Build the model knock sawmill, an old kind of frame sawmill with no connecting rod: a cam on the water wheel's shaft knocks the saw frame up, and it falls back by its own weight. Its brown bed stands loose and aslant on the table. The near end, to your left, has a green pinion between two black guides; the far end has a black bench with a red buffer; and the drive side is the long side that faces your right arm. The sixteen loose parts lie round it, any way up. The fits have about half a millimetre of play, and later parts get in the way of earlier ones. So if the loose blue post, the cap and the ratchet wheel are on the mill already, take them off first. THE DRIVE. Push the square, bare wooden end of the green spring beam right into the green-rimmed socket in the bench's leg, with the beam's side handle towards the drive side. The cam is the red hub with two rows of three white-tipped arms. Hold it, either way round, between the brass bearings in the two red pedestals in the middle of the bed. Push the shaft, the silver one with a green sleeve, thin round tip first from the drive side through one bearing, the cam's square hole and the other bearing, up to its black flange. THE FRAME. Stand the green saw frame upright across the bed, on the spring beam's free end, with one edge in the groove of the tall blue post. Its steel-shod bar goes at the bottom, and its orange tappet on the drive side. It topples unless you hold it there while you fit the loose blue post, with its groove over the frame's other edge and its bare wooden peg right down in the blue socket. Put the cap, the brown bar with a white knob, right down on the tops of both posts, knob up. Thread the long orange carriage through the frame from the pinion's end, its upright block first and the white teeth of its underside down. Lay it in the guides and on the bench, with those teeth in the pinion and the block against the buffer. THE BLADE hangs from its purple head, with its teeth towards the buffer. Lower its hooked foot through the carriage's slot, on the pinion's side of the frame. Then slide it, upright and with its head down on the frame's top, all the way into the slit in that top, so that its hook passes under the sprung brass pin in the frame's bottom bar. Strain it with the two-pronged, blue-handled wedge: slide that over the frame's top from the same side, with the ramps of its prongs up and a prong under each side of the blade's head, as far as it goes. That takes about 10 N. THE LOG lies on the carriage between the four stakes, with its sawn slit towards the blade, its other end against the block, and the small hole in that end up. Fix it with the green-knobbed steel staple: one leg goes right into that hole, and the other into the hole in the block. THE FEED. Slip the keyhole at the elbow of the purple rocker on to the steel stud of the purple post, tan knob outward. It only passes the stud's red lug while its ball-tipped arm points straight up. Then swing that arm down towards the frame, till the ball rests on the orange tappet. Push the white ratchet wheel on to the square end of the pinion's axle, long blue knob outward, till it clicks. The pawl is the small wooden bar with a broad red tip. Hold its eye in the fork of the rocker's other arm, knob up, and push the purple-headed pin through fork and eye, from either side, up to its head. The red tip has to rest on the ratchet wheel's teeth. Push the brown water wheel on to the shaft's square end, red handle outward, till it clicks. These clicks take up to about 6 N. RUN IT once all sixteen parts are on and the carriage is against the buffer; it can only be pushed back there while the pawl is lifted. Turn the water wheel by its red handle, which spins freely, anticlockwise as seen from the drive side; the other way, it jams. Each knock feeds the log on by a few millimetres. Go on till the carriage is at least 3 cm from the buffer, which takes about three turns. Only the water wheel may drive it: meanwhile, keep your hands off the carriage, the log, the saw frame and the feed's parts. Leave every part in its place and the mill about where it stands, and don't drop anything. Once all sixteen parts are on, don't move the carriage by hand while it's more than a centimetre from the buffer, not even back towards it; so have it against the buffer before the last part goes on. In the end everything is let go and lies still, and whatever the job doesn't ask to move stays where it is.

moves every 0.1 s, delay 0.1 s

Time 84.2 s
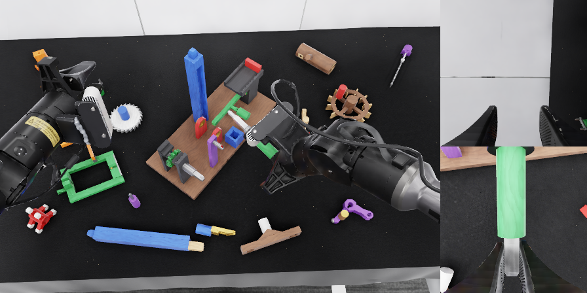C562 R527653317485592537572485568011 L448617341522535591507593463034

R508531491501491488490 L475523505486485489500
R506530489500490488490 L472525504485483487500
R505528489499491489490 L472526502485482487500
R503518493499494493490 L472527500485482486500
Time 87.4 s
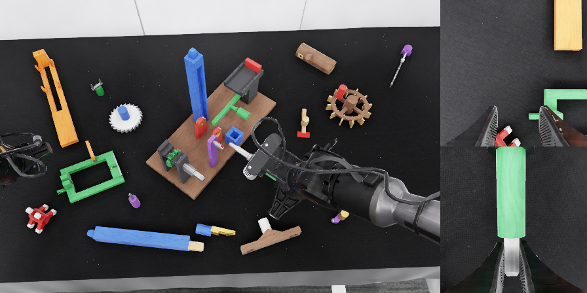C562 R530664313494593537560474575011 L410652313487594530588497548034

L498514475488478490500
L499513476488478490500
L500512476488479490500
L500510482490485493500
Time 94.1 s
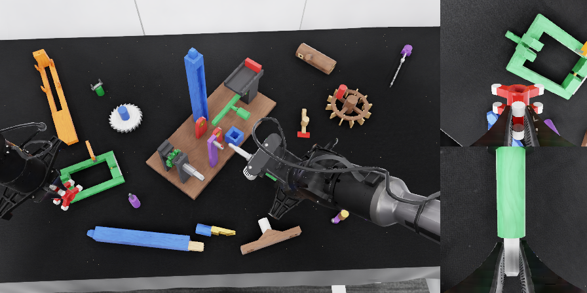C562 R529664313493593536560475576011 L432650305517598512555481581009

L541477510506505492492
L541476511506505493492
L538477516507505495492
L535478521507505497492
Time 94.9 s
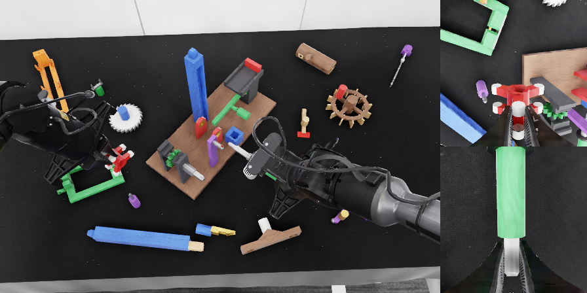C562 R529663313493593537560475576011 L456638318528593522561465571009

L533481526507500498492
L535482524506499497492
L536482522505498497492
L539486518503497497492
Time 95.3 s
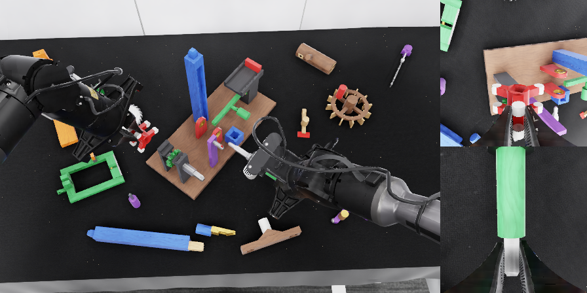C562 R529663313493593537560475576011 L468633326531591527560459569009

L541489515501496497492
L541492512499495497492
L539500512499495499492
L537507513498496501492
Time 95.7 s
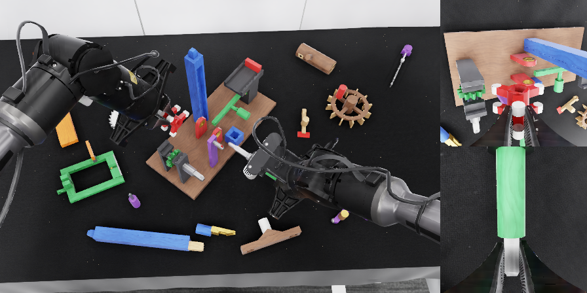C562 R529663313493593537560475576011 L482632331533590528555457572009

L530510511498497503492
L521515514499498505492
L513517515501499507492
L508514514502500507492
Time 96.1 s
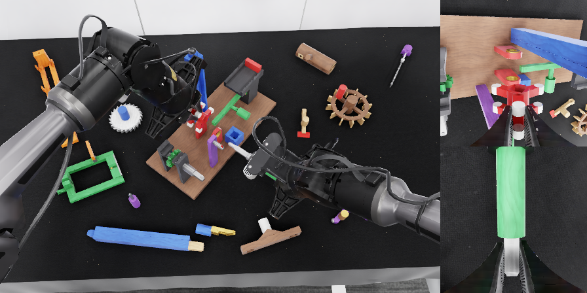C562 R529663313493593537560475576011 L490638336528592527555462574009

L505513510502500505492
L503510507502500503492
L503508507
L503507506
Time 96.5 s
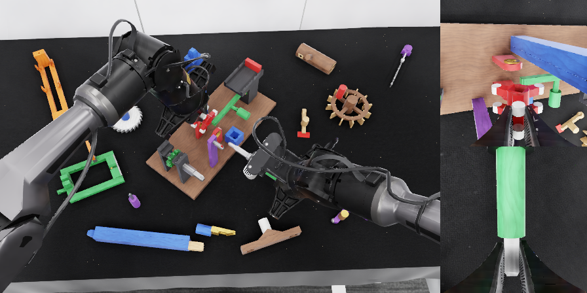C562 R529663313493593537560475576011 L491643339524593527557464574009

L502507504
L502507503
L501506503
L501506503
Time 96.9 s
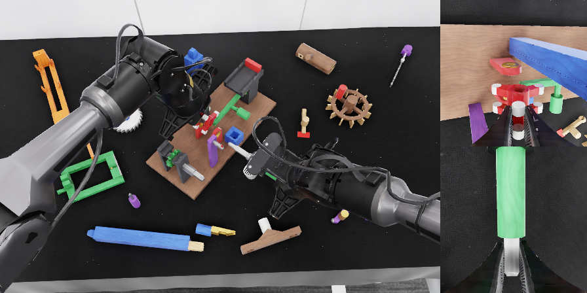C562 R529663313493593537560475576011 L492647340524593527557464574009

L501506502
L501503502
hold
L500498502
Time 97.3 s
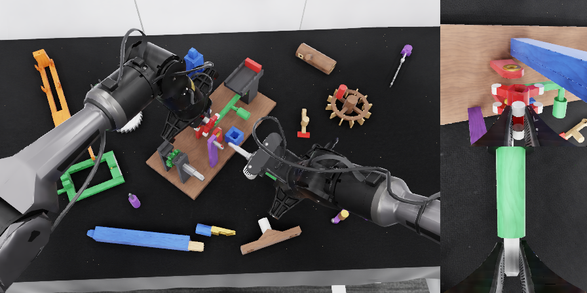C562 R529663313493593537560475576011 L492649340524593527557464574009

L500498501
L500498501
L500498501
L500498500
L501498500
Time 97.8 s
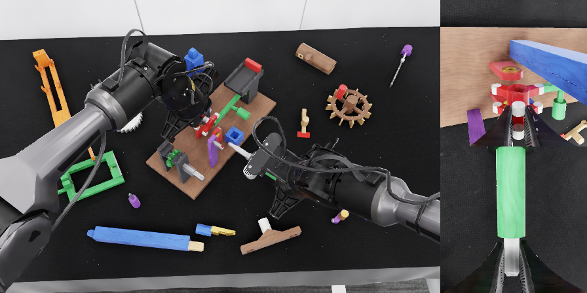C562 R529663313493593537560475576011 L492649340523593528557464574009

L501498500
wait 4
L500502501
L500504501500501501492
L500505501
L500507501
L500510501
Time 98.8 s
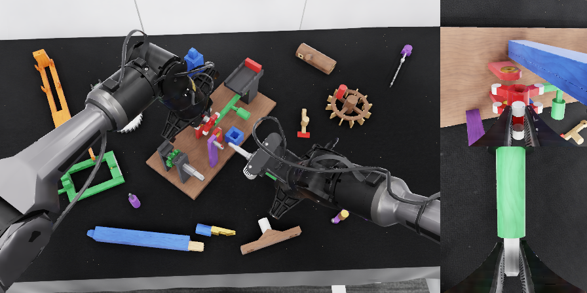C562 R529663313493593537560475576011 L492649341523593528557463573009

L500510500
L500509500
L499507500
L499506500
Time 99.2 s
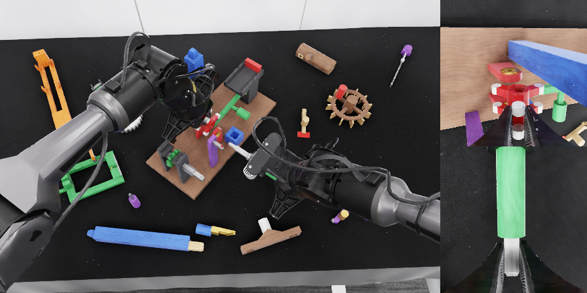C562 R529663313493593537560475576011 L492650341523593528557463573009

L499505499
L499505499
L499504500
L500503500
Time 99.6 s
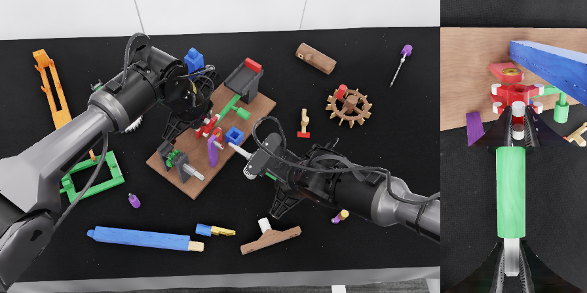C562 R529663313493593537560475576011 L492651341523593528557464573009

hold
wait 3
L500501500
L501503500
L501504500
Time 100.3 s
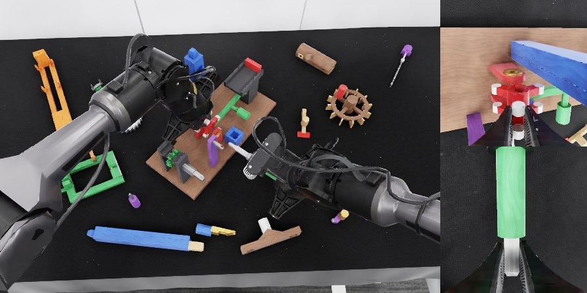C562 R529663313493593537560475576011 L492651341523593528558464573009

L501505500
L501507501
L501508501
L500508500
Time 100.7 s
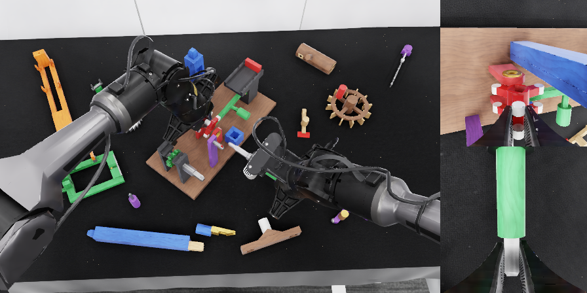C562 R529663313493593537560475576011 L493652341523593529558463573009

L500511499
L500500500500500500492
hold
hold
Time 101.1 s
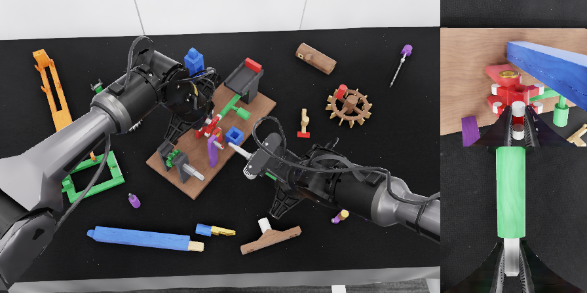C562 R529663313493593537560475576011 L493652342524593529557462573009

hold
L498497498
L497493497
L496490495498501501492
L496487492
L497488494
L498489496
L500490498
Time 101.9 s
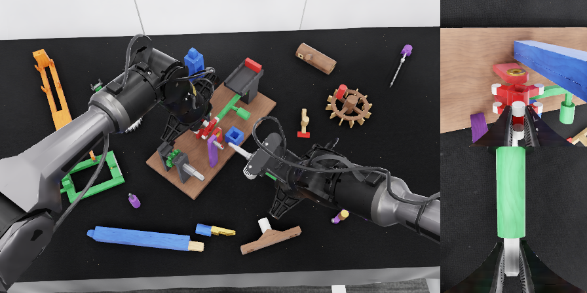C562 R529663313493593537560475576011 L492651340522594527559465573009

L500491499
L500492499
L500492499
L501493499
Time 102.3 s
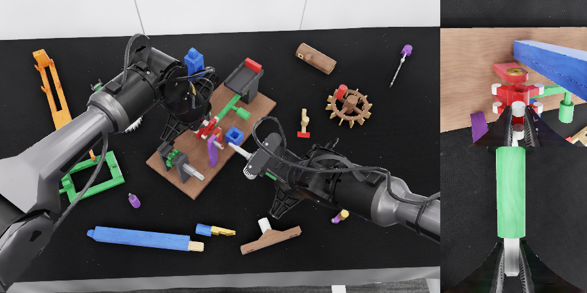C562 R529663313493593537560475576011 L492650340522594527559465573009

L500495499
L500498499
hold
hold
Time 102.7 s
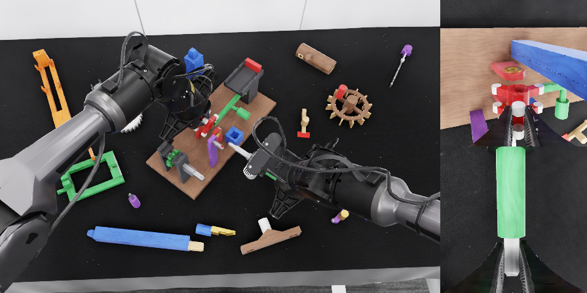C562 R529663313493593537560475576011 L492649340523593528559464572009

hold
L501504500
L501506500
L501509500
L502511501
L502509502
L502507502
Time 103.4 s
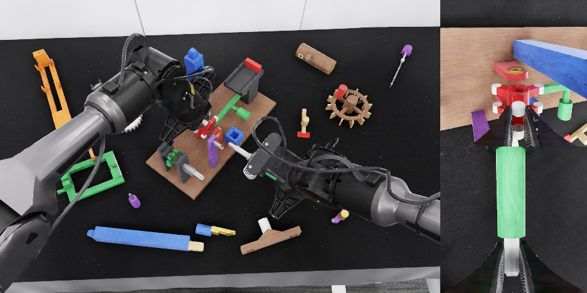C562 R529663313493593537560475576011 L492650340523593528559464573009

L502507501
L502507501
L502506501
L502506501
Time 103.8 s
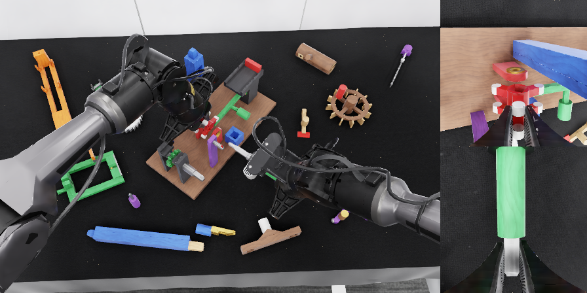C562 R529663313493593537560475576011 L492650340523593528559464572009

L502506501
L501504500
L501502500
hold
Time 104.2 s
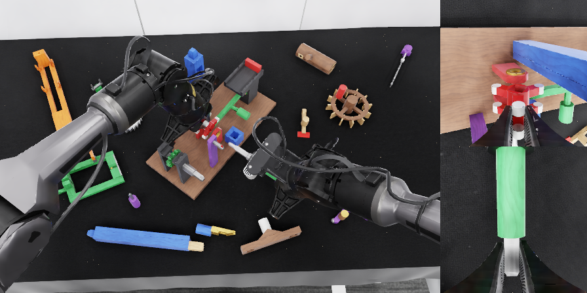C562 R529663313493593537560475576011 L492652340523593528559464573009

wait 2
L501501500
L502502501
L501504501
L501505501
L501504500
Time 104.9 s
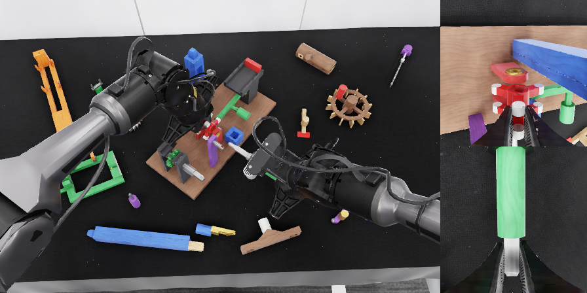C562 R529663313493593537560475576011 L493653340523593528559464572009

L500504500
L500506501
L500508501
L500507501
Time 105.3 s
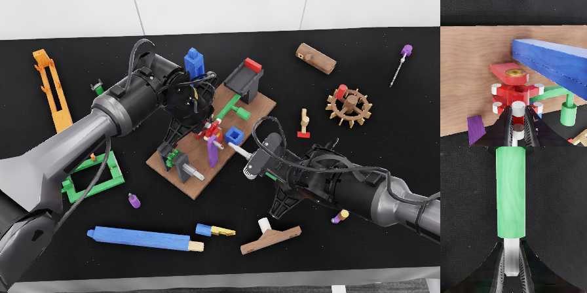C562 R529663313493593537560475576011 L493654340523593528559464572009

L499508501
L499508501
L499507500
L499506500
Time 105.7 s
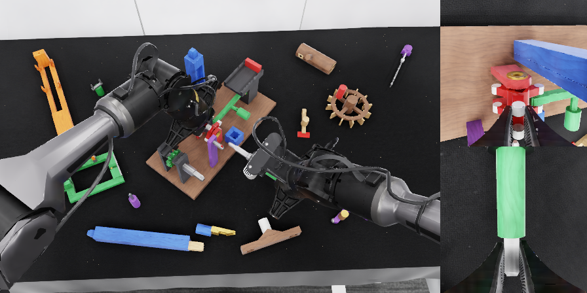C562 R529663313493593537560475576011 L493656341523593528559464572009

L499506500
L499505500
L499504500
L499502500
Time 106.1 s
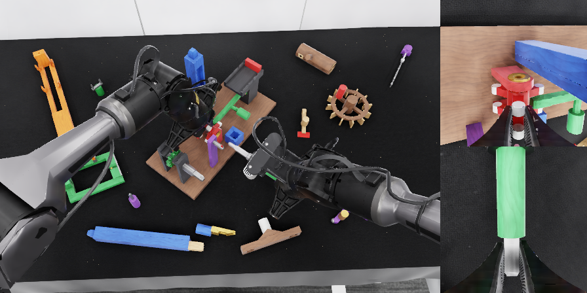C562 R529663313493593537560475576011 L493657341523593528559463572009

L499501500
hold
hold
hold
hold
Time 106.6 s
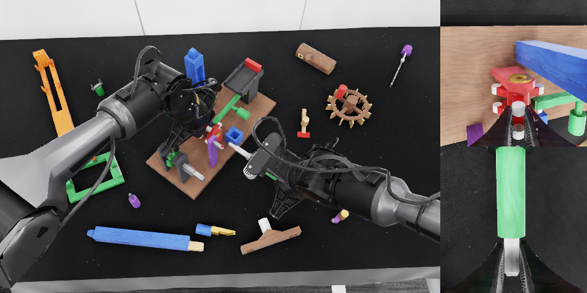C562 R529663313493593537560475576011 L493658341523593528559464572009

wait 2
R499500502505501496490
R498500503510501492490
R498500505514501489490
R499503505514501487490
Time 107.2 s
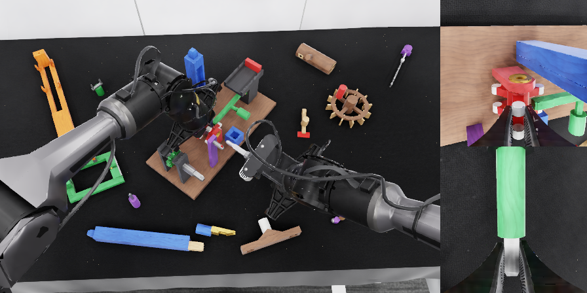C562 R528662314497589546558464573011 L493658341523593528559464572009

R501505504514501485490
R502505504514502485490
R503505504515502485490
R503504505516502485490
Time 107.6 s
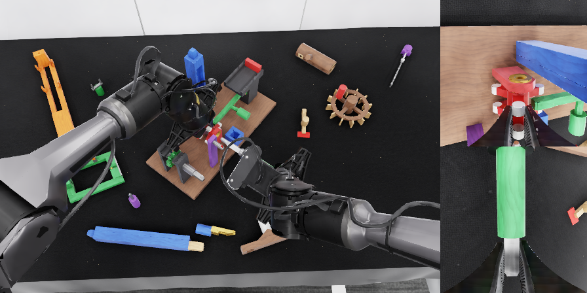C562 R526662315508579560552445565011 L493658341523593528559464572009

R502503505516502485490
R501502506515502485490
R500502507512501489490
R498501508509501492490
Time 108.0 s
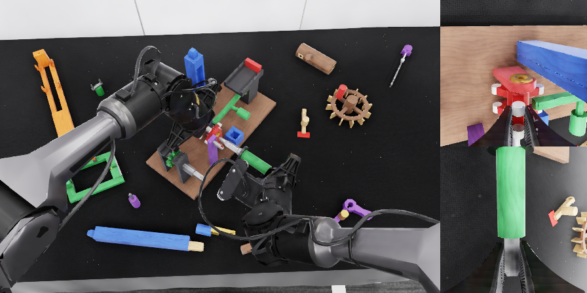C562 R525663316518568571544430556011 L493658341523593528559464572009

R497500507506501495490
R498500506504501497490
R499500505502501498490
R500500503
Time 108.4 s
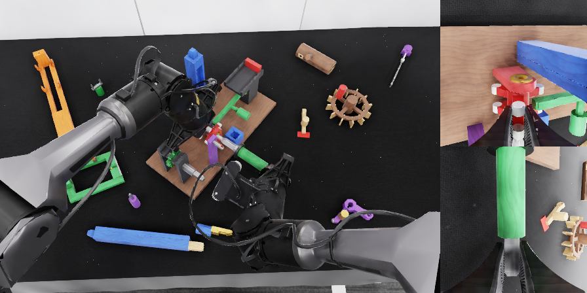C562 R523663318520563575541425552011 L493658341523593528559464572009

R501501502
R501501502
R502501501
R502501501
R502501501
R502501501
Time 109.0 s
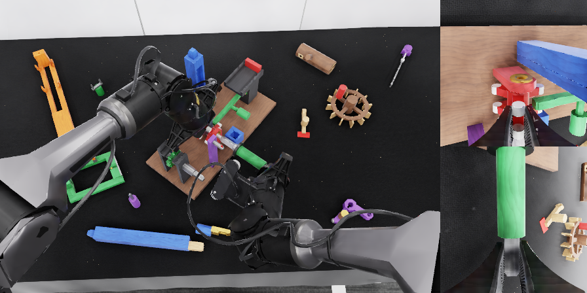C562 R523663319521563575541425551011 L493658341523593528559464572009

R502501501
hold
hold
hold
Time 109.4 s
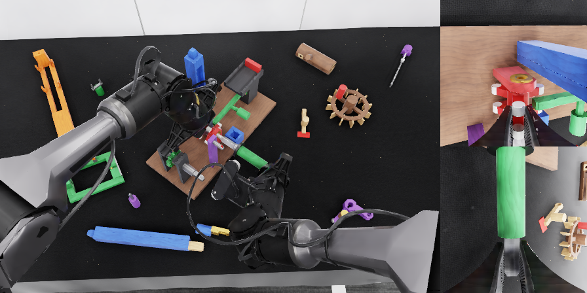C562 R523663319522562575540424551011 L493658341523593528559464572009

hold
R499500501501501499490
R499500502
R497499503
R496499503500500501490
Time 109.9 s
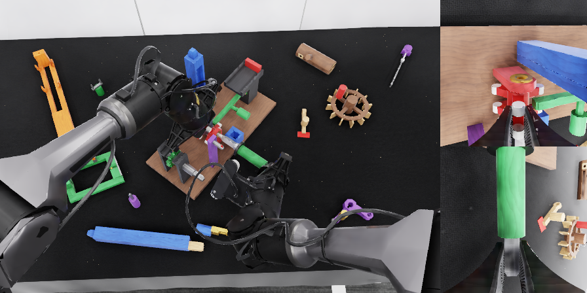C562 R523663319523561576540423550011 L493658341523593528559464572009

R495499504498500502490
R493500504497500502490
R494501504497500502490
R493501505497500503490
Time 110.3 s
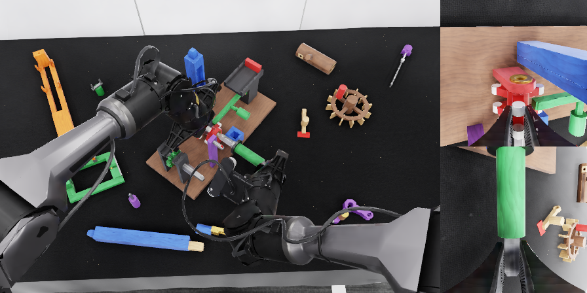C562 R521663320523562575540424551011 L493658341523593528559464572009

R492501506498500503490
R493501505498500503490
R494501505498500503490
R493501505
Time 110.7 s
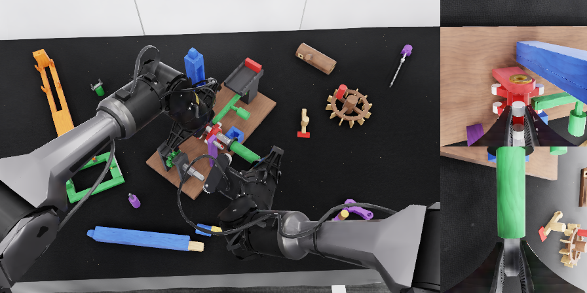C562 R520663322522563574541425552011 L493658341523593528559464573009

R494501505
R494501505
R493501505
R493501505
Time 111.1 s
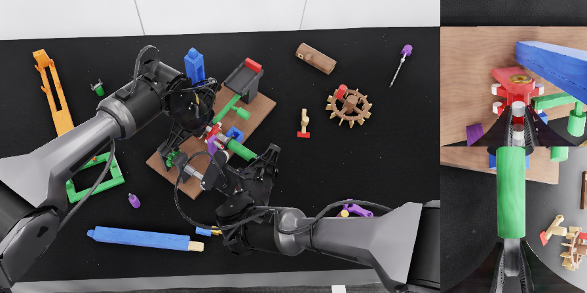C562 R518663322522564574542426552011 L493658341523593528558464573009

R492501507
R491501508
R492501508
R493501506
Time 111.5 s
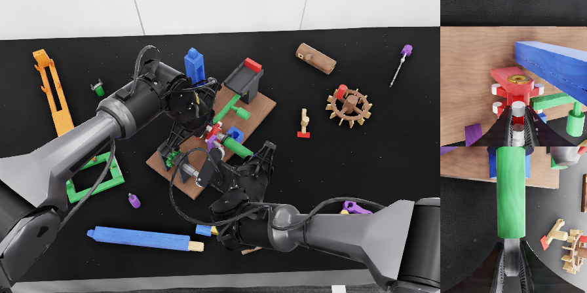C562 R516663324522564574542426552011 L493658341523593528558463573009

R493500506
R494500506
R492500506
R491500508
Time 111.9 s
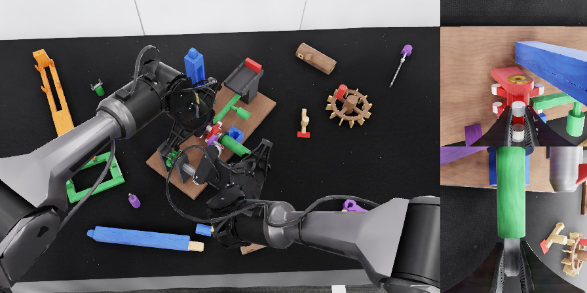C562 R515663325522564573542426552011 L493658341523593528558463573009

R500500500500500500490
hold
hold
hold
